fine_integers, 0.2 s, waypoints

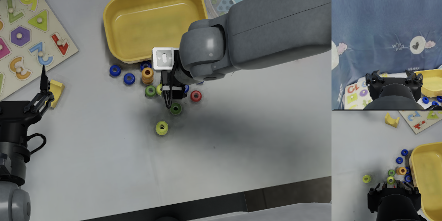R 366 -56 49, 3 25 -97, 99 -11 1, 27. L 419 218 213, 95 -13 -28, -14 -99 -1, 89. Camera 130 -20 1080, 18 -3 -98, -18 -98 0
36607,-5613,4939,-22044,-19789,-2895,2687,41938,21783,21259,24410,-1839,18405,8940

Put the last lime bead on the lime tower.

27342,-5190,7472,-25929,-14950,-3388,860,41938,21783,21259,24410,-1839,18405,8940
